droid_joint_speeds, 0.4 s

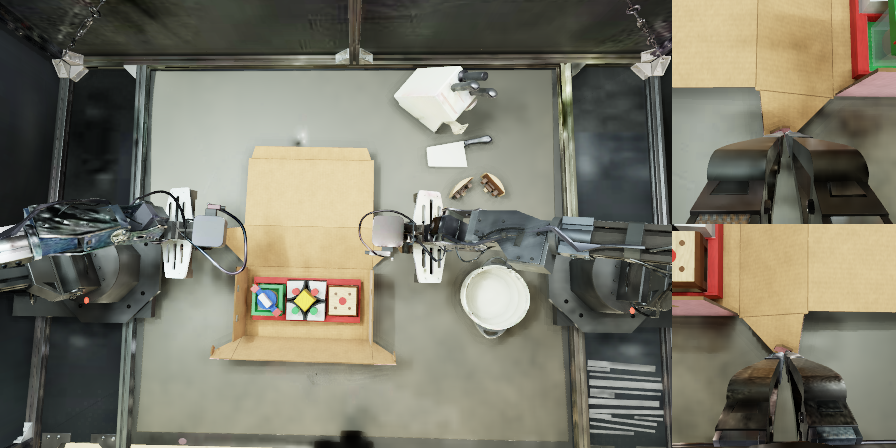R joints -12 3 39 8 23 -17, 58 -88 51, 1 43 -90, 100 -1 0, 0. L joints 24 -28 69 -21 28 44, 61 252 51, -1 -43 -90, -100 0 1, 0. Camera 4 4 860, 10 3 -99, 2 -100 -3

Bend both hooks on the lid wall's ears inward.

[0.00, 0.00, -0.01, 0.00, 0.01, 0.00, 1.00, 0.00, 0.00, -0.01, 0.00, 0.01, 0.00, 1.00]
